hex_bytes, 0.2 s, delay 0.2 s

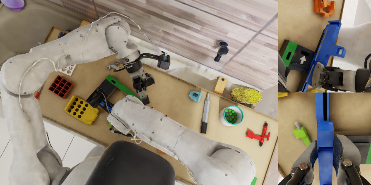R -82 978 130, -20 97 16, 63 0 78, 22. L 34 891 180, 42 56 -71, -8 -76 -65, 119. Camera 1060, 0 98 21, 100 0 0

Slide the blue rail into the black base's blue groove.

87E7F582C81E7F57EDD8180080080080080080000E
